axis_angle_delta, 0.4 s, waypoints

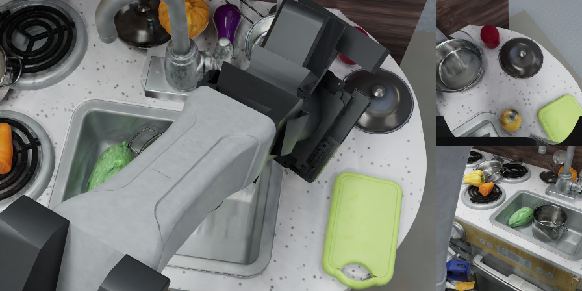R 417 -181 60, 48 -31 -82, -53 -85 0, 52. Camera 64 -148 770, 43 6 -90, 14 -99 0

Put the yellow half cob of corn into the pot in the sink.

position: 1.5 -1.1 -3.6; rotation: 0.28 -0.58 0.77 0.6; gripper: 5.2
